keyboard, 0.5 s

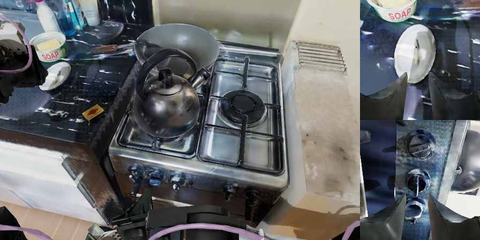R -103 662 271, -19 10 98, -6 -99 9, 30. L -407 461 561, -2 37 93, 100 -1 2, 29. Camera 549, -1 77 63, 100 2 0

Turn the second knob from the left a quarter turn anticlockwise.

R> x1 L> d1 f1 s7
